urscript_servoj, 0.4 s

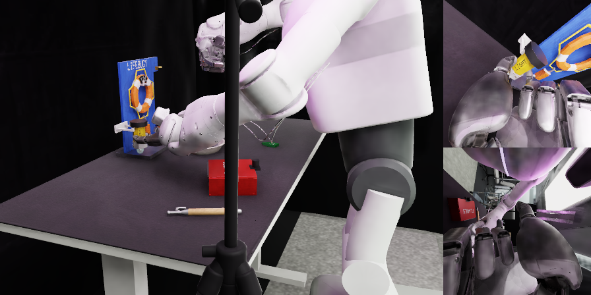R joints 97 -41 -14 85 -24 49 2, 345 -5 300, -86 49 -16, -46 -58 68, 54, tips -58 -63 198, -53 -129 198, -28 -78 95, -8 -81 90, 11 -88 80. L joints 45 -38 24 69 109 -15 -24, 569 150 83, 100 -1 2, -1 -100 2, 32, tips -50 79 190, -49 122 192, -28 84 91, -7 86 85, 10 93 75. Camera -27 1183 391, 30 -91 -28, -95 -31 0
servoj([1.6918, -0.7160, -0.2445, 1.4920, -0.4134, 0.8475, 0.0346]) # right
rq_move(107) # right
set_thumb([-0.058, -0.063, 0.198]) # right
set_index([-0.053, -0.129, 0.198]) # right
set_middle([-0.028, -0.078, 0.095]) # right
set_ring([-0.008, -0.081, 0.090]) # right
set_little([0.011, -0.088, 0.080]) # right
servoj([0.7801, -0.6653, 0.4253, 1.2012, 1.9053, -0.2695, -0.4105]) # left
rq_move(170) # left
set_thumb([-0.050, 0.079, 0.190]) # left
set_index([-0.049, 0.122, 0.192]) # left
set_middle([-0.028, 0.084, 0.091]) # left
set_ring([-0.007, 0.086, 0.085]) # left
set_little([0.010, 0.093, 0.075]) # left

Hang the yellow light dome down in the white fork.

rq_move(101) # right
set_index([-0.053, -0.128, 0.198]) # right
servoj([0.7661, -0.6415, 0.4767, 1.1769, 1.8688, -0.3038, -0.4106]) # left
rq_move(255) # left
